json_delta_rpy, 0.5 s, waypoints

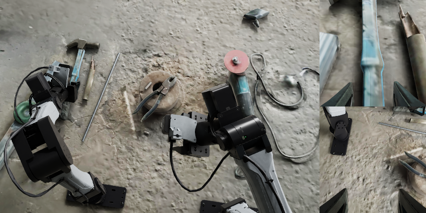R 180 -4 297, -8 66 -75, 99 10 -2, 55. L 379 402 22, 70 -7 -71, -5 -100 5, 46. Camera 47 17 1049, 27 4 -96, 15 -99 0

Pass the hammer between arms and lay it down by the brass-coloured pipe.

{"right": {"position": {"x": 4.9, "y": -5.6, "z": -7.3}, "rotation": {"roll": -2.5, "pitch": -1.0, "yaw": -1.0}, "grip": 0.57}, "left": {"position": {"x": -13.0, "y": 7.2, "z": 76.2}, "rotation": {"roll": 2.3, "pitch": -2.0, "yaw": -0.8}, "grip": 0.47}}
